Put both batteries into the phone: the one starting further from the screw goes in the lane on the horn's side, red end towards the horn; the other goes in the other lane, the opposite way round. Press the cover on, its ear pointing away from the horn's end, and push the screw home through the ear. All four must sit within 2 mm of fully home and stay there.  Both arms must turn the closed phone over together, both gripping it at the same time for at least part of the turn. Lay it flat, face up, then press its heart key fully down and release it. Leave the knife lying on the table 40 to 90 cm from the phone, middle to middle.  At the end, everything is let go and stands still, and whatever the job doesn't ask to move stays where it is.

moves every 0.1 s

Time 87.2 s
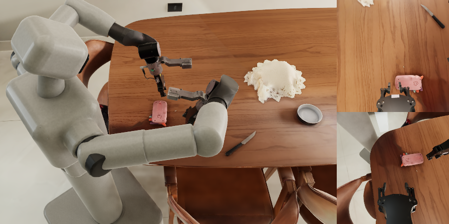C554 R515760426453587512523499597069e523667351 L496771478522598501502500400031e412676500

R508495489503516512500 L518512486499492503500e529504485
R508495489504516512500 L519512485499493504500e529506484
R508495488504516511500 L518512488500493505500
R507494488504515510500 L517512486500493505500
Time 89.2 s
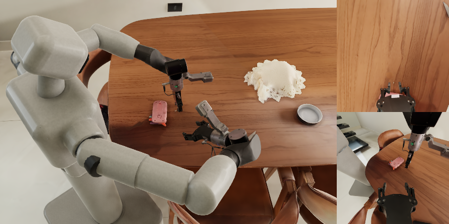C554 R522753415444557560573499569069e519675320 L511782465508600501524499403031e433694483

hold
hold
hold
hold
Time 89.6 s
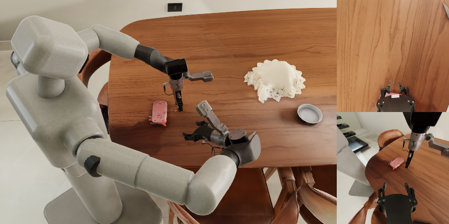C554 R522753415444557560573499569069e519675320 L512782466508600501524499403031e433694483

hold
hold
hold
L499502501500499502480
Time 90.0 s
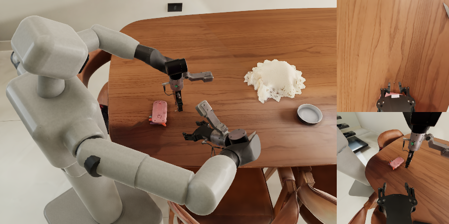C554 R522753415444557560573499569069e519675320 L511782466507600501525500403028e433695483

L499504501500499503480
L499506499500500502486
L498506498499500502500
L498506498499500503500
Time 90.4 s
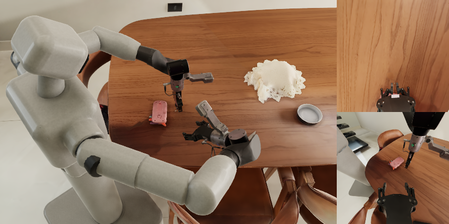C554 R522753415444557560573499569069e519675320 L511784466504600501525500403012e434696481

L499506498e502510493
L499506498499500502500e501511494
L499506497498499502500
L500505498499499502500
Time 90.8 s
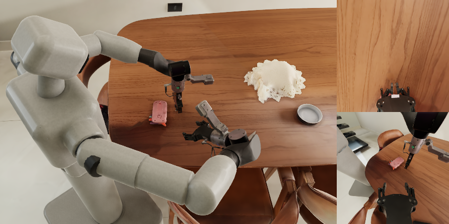C554 R522753415444557560573499569069e519675320 L510786466501600500526500403012e435699479

L499505498499499502500
L499504498
L499504499
L500505499
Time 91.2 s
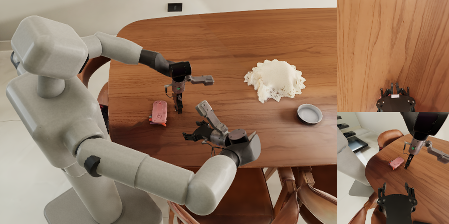C554 R522753415444557560573499569069e519675320 L510788466500600500527500404012e436699478

L500506498
L500505498
L500504498
L500503499
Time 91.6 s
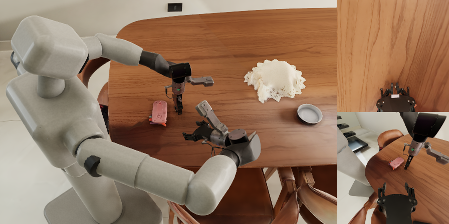C554 R522753415444557560573499569069e519675320 L510789466499600500527500404012e436700477

L500503498e500507496
L500503498e500507496
L500503496
L500503498
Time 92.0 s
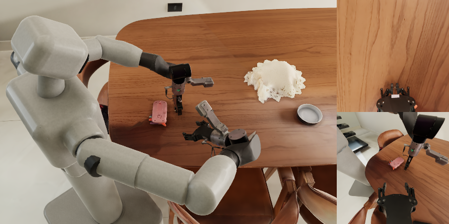C554 R522753415444557560573499569069e519675320 L510790466499600500527500404011e436702476

L500503499
L500500500
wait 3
L500501500
hold
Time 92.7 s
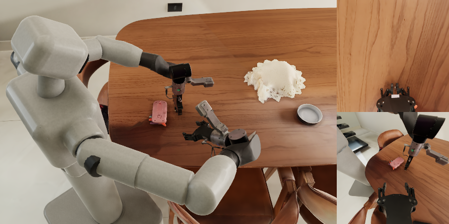C554 R522753415444557560573499569069e519675320 L510790466499600499527500404011e436702476

hold
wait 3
L500499499
L500498498
L500499498
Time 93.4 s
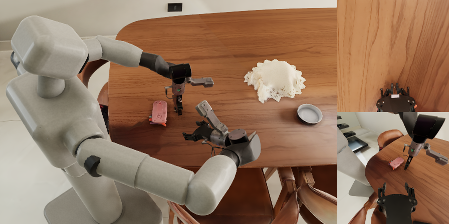C554 R522753415444557560573499569069e519675320 L510790466499600499527500404011e436702476

L501500499
L501501500
L501502499
L501502499
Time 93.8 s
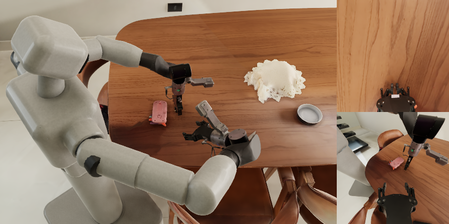C554 R522753415444557560573499569069e519675320 L510790466499600500527500404011e436702476

hold
hold
hold
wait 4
L500501499500500500490
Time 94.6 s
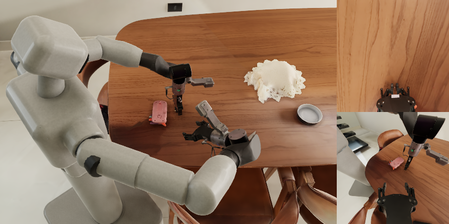C554 R522753415444557560573499569069e519675320 L510790466499600500527500404008e436702476

L500502499500500500490
L500501499500500500496
hold
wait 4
L499488500501501497499
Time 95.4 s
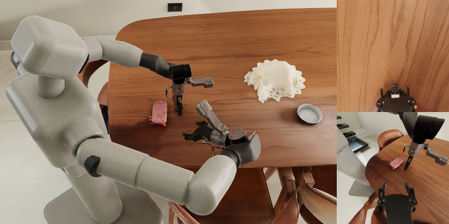C554 R522753415444557560573499569069e519675320 L510790466500600500527500404002e435702477

L499475500502501495499
L500473502503502488499
L500478503504504482499
L495483501504505482499
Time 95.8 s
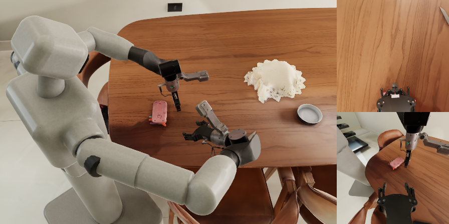C554 R522753415444557560573499569069e519675320 L510782467518598505523501403002e425700488

L494484499503505482499
L494486499503506482499
L492489501503507483499
L490494500502509484499
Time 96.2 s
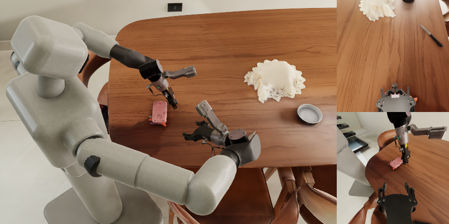C554 R522753415444557560573499569069e519675320 L508777467544590507514501401002e410702497

L488498502501511485499
L487500503500512486499
L486501504500512486499
L486502504500512487499
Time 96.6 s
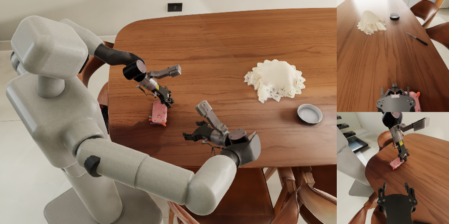C554 R522753415444557560573499569069e519675320 L504776468563578498496500400002e394701502

L486503504499511487499
L487502505498511487499
L486503505498512487499
L487503506498512487499
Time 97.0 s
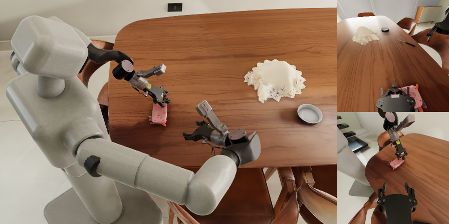C554 R522753415444557560573499569069e519675320 L500776468576563483478500403002e382700503

L486504507497511487499
L487504507496511487499
L487505508496511488499
L488504508496511488499
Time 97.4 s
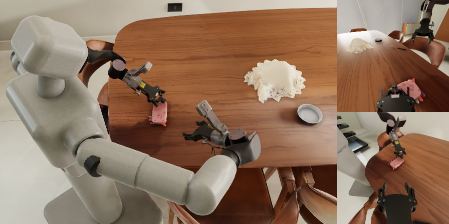C554 R522753415444557560573499569069e519675320 L495776469582545465461500408002e377701503

L488504508495511488499
L492504507497506493499
L494504506498505495499
L495500501497507493499
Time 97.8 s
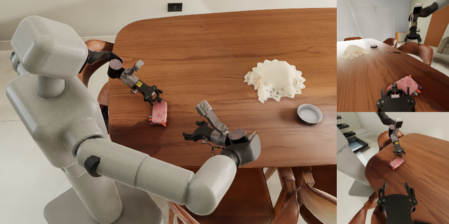C554 R522753415444557560573499569069e519675320 L492777470582533453450500413002e377704502

L495502505497506494499
L497501504497504495499
L498500504498504495499
L497500502497505495499
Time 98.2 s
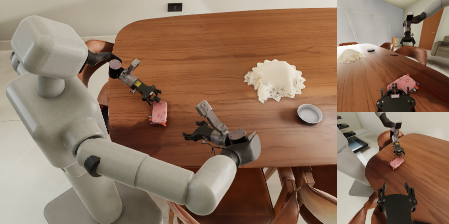C554 R522753415444557560573499569069e519675320 L490777470580524446444500417002e379707500

L496500504497505495499
L497501503498504496499
L500501503
L501500502
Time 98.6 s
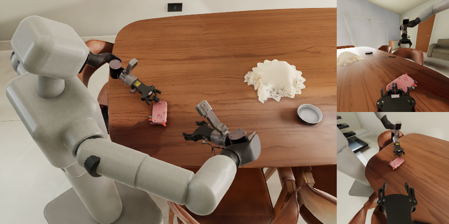C554 R522753415444557560573499569069e519675320 L488778471579519441440501420002e381710499

L501499502
L501498501
L502498501
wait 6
L502501501
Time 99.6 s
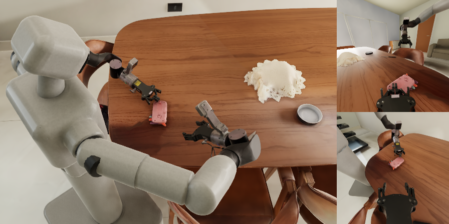C554 R522753415444557560573499569069e519675320 L489777471579519441440501420002e381710499

L504502501
L505502501
L504501501
L503502501
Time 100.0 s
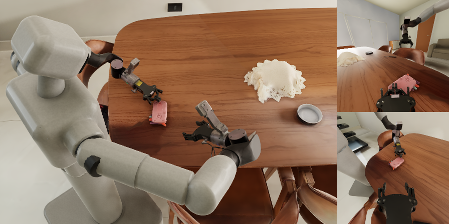C554 R522753415444557560573499569069e519675320 L490778472579519441440501420002e383711499

L502504501
L502504500
L501503500
hold
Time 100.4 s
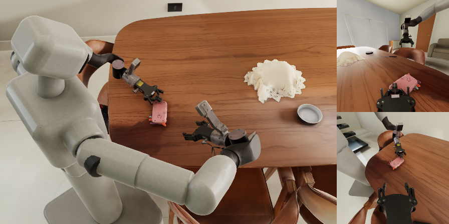C554 R522753415444557560573499569069e519675320 L491779472579519441440501420002e384711498

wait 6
L499500499
L499501499
L499502499
L499503500
L500503500
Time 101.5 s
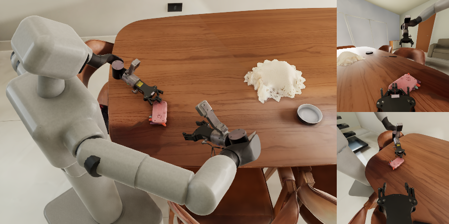C554 R522753415444557560573499569069e519675320 L491780472579519441440501420002e384712498

L500503500
L500503499
L499504500
L499503499
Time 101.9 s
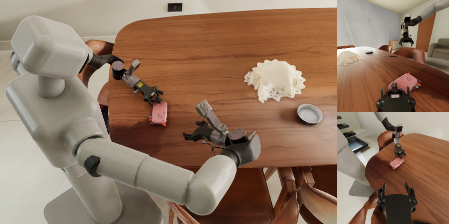C554 R522753415444557560573499569069e519675320 L491781472579519441440501420002e384712498

L500501500
L500500500
hold
L500501500
L500502500
hold
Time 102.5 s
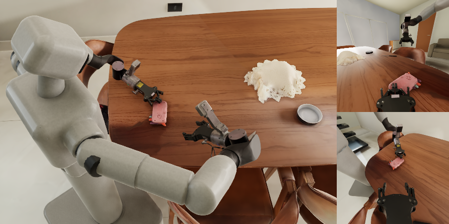C554 R522753415444557560573499569069e519675320 L491781472579519441440501420002e385713498

hold
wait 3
L499502499
hold
hold
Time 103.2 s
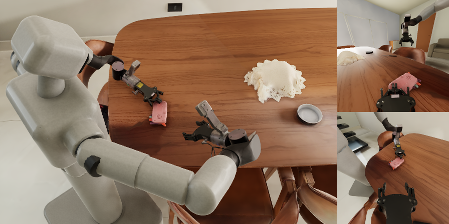C554 R522753415444557560573499569069e519675320 L491781472579519441440501420002e385713498

hold
hold
L500499500
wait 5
L500498501
L500498501
hold
hold
hold
hold
L500499500500500500514
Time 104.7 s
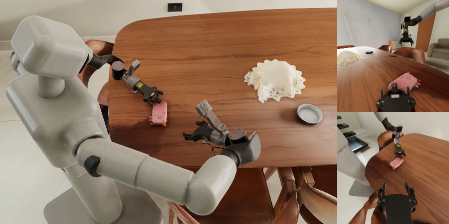C554 R522753415444557560573499569069e519675320 L491781472579519441440501420003e384712498

L500499500500500500511
L500495500500500502508
L500491500501500503500
L501492500
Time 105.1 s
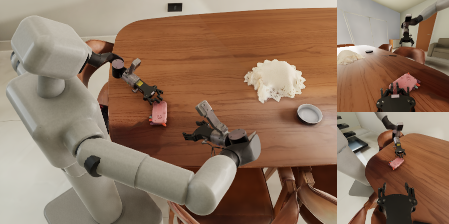C554 R522753415444557560573499569069e519675320 L491779472578521442440500420012e383710499

L500497499
hold
hold
hold
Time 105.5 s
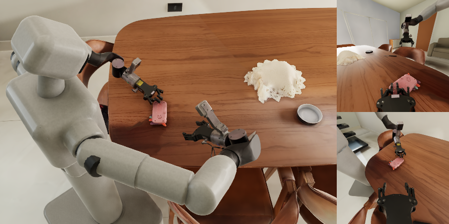C554 R522753415444557560573499569069e519675320 L491778472578521442440500420012e383710499

hold
hold
L500500500504500505510
L500500499508500510510
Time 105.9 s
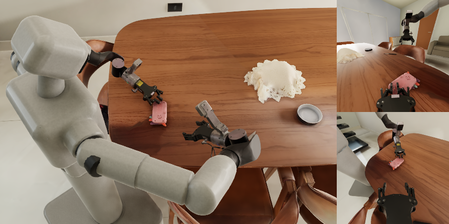C554 R522753415444557560573499569069e519675320 L491780472577528443440500420017e382708500

L502495500510500512508
L501496499511500514500
L501495499512501515500
L502494498512501515500
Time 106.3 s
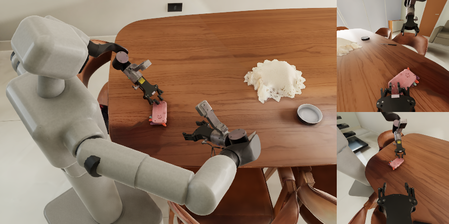C554 R522753415444557560573499569069e519675320 L490780472568554450441500420022e381699504

L503494499512500514500
L502495498512501515500
L502495498510501513500
L504494497509501511500
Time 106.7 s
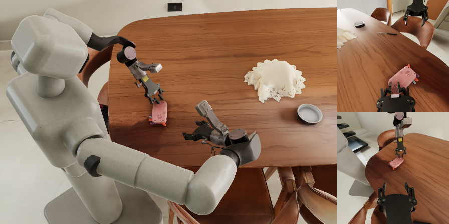C554 R522753415444557560573499569069e519675320 L490780472554574460441500420022e385692505

L502497498505500506500
L503496497
hold
hold
hold
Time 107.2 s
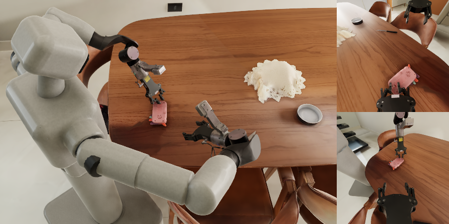C554 R522753415444557560573499569069e519675320 L491779471552577462440500420022e387691505

L500501501503499505490
L501501501506497509490
L504499498509496512492
L503499497510495514500
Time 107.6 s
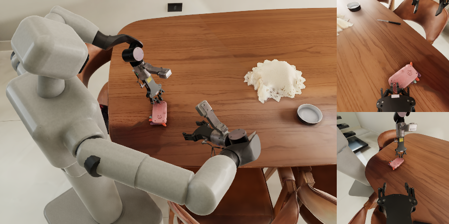C554 R522753415444557560573499569069e519675320 L490780472541587473446499416013e393689505

L505498497510495514500
L505498497509495514500
L505498499509495515500
L505499499509495515500
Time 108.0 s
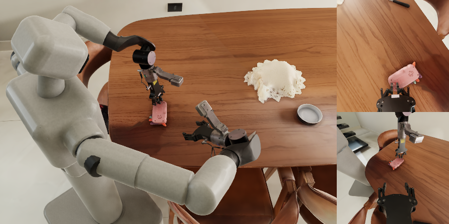C554 R522753415444557560573499569069e519675320 L490781472521597488453499412012e406687502

L506499499508495515500
L505499499508495515500e543486481
L506499500507495513500e541483479
L504499504508496512500
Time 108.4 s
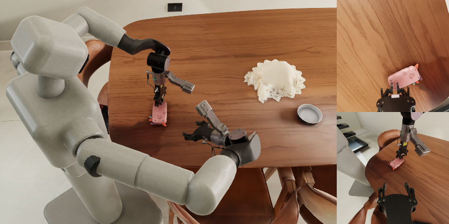C554 R522753415444557560573499569069e519675320 L491781471500600498460498408012e421683495

L503502503505498507500
L503503503
L501505501e508487494
L501504499e509483493
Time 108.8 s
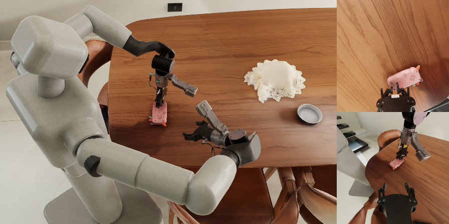C554 R522753415444557560573499569069e519675320 L491783471496600500461499408012e427680491

L502502504
L502504503
L502503501
L500502500e504493497
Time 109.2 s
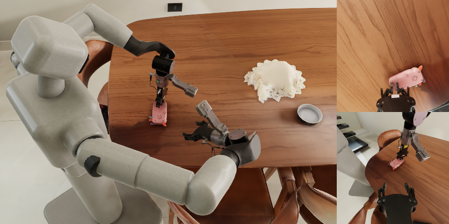C554 R522753415444557560573499569069e519675320 L491783472496600501461500408012e429677490

Le503492497
hold
L501500499
L501500498
L501500498
hold
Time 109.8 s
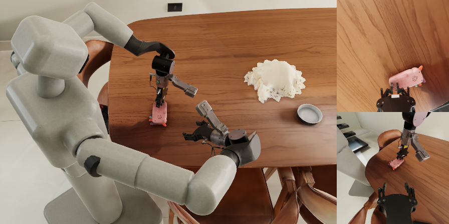C554 R522753415444557560573499569069e519675320 L491783472496600502461500408012e430676489

hold
hold
hold
L500500500500499500488
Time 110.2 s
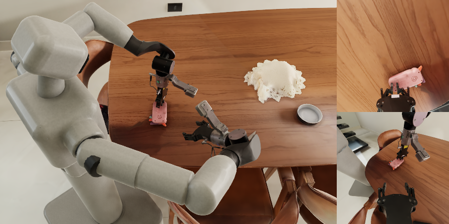C554 R522753415444557560573499569069e519675320 L492783471496600502461500408009e430676489

L500500501500499500488
L500500501500500500495
hold
hold
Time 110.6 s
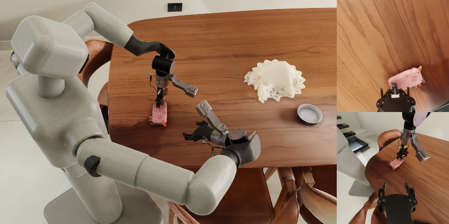C554 R522753415444557560573499569069e519675320 L492783471496600501461500408002e429676489

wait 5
L500500500498500496499
L500500501497500492499
L499499500496500491499
L499498499495500491499e484488511
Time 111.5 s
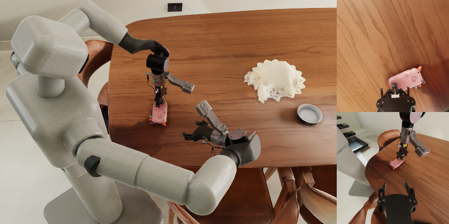C554 R522753415444557560573499569069e519675320 L492784472507600497461500408002e423676494

L498498499496500491499e484488510
L497498501497501491499
L498499500496501491499
L498499500496500491499
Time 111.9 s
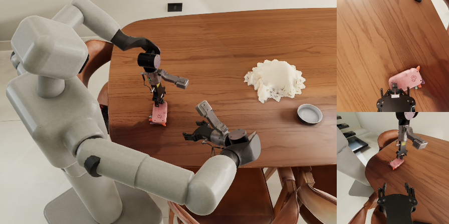C554 R522753415444557560573499569069e519675320 L492783472521597491461500408002e416673498

L498499500496500491499
L497500500496500491499
L497500499497500495499
L497501499
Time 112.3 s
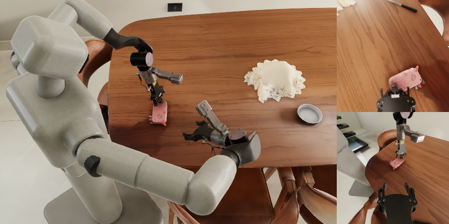C554 R522753415444557560573499569069e519675320 L491783473530595487461500408002e410674501

L500500498
hold
hold
hold
L500500499500500500509
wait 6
L500501499
L500502499
L500502500
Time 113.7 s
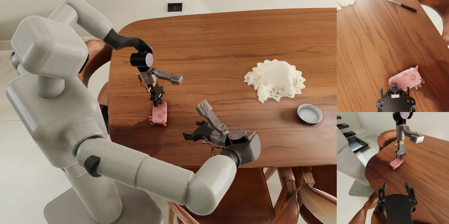C554 R522753415444557560573499569069e519675320 L491783472530595487461500408003e410675501

L501501502
L501501502
L501501503
L500501503
